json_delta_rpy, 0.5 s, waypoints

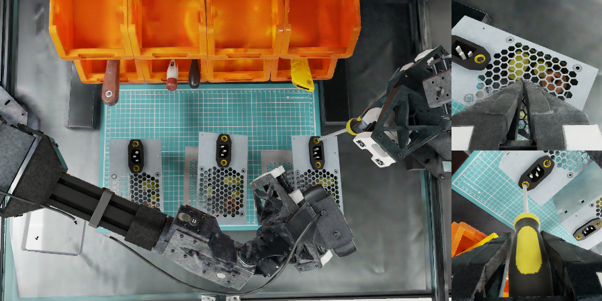R -42 -199 295, 0 24 -97, -74 66 16, 25. L -136 -153 165, 43 -62 -65, -87 -48 -11, 0. Camera -161 1 806, 16 -2 -99, -2 -100 2

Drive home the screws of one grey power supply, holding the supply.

{"right": {"position": {"x": -0.2, "y": 0.9, "z": -3.8}, "rotation": {"roll": 0.2, "pitch": 0.0, "yaw": 0.2}, "grip": 0.00}, "left": {"position": {"x": -0.8, "y": 1.9, "z": -1.9}, "rotation": {"roll": 0.7, "pitch": 0.3, "yaw": 0.4}}}
